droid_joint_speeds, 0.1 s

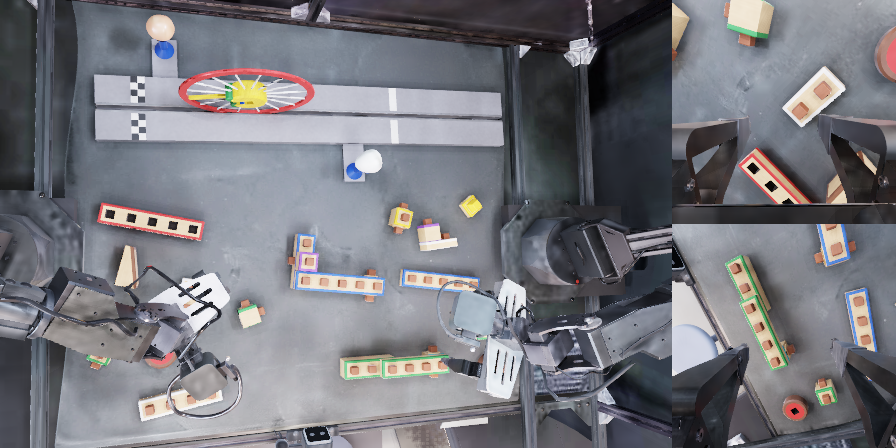R joints 24 -19 29 -4 60 49, -127 -171 194, -8 30 -95, 91 -37 -20, 64. L joints -22 -16 50 14 42 26, -62 204 89, 7 -28 -96, -52 81 -27, 51. Camera -4 197 870, 7 -27 -96, -2 -96 27

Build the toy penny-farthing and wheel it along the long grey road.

[0.02, -0.98, 0.50, 0.11, -0.06, -0.09, 0.00, -0.32, 0.35, -0.25, 0.05, 0.42, 0.72, 0.22]
